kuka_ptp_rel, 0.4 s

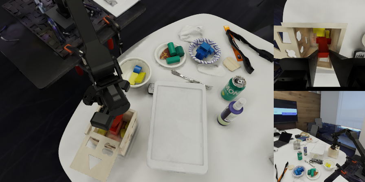R joints -21 143 112 -49 1 136, 477 -189 145, 15 -9 -98, -38 92 -14, 25. Camera 724 -342 845, -32 34 -88, 74 67 0

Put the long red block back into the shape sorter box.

PTP_REL {A1 -0.22, A2 3.53, A3 6.70, A4 -0.31, A5 1.30, A6 -0.32}
GRIP(15.1)
